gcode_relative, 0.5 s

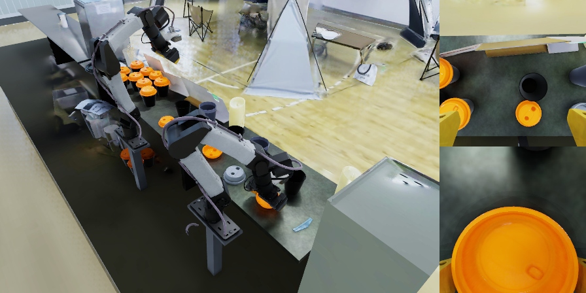R 191 -381 22, 32 3 -95, 5 -100 -1, 88. L 279 355 300, 47 -1 -88, 0 -100 1, 94. Camera -426 -849 852, 51 60 -62, 77 -64 0

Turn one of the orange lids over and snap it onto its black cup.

T1 G91 G1 X3.7 Y15.5 Z36.2 A0.2 B0.4 C4.3 S86.0
T2 G91 G1 X1.3 Y-26.3 Z-6.1 A-7.5 B-4.3 C0.9 S86.8
